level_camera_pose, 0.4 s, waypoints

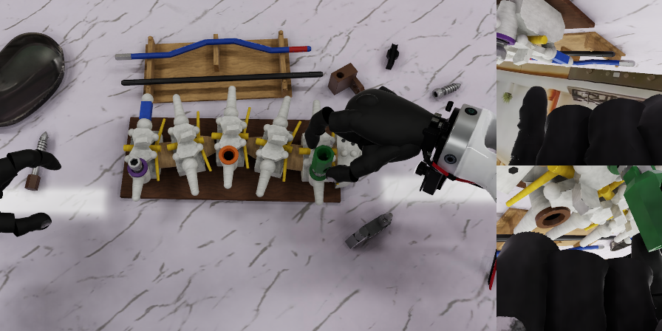R 90 580 232, -74 55 -38, 44 -3 -90, 33, tips -20 -119 209, -10 -159 203, -24 -125 103, -9 -127 94, 10 -120 89. L -285 590 189, 79 61 1, 12 -18 98, 54, tips -23 125 203, -12 187 196, -15 136 94, 0 136 82, 16 127 79. Camera 700, -2 93 36, 100 2 0
R522645308426555462544497410033t500500500i500500500m500500500r500500500l500500500 L429648297579561501512482598054t500500500i500500500m500500500r500500500l500500500

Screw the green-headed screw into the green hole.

R522645308429557459550500413038 L429648297579561501512482598056
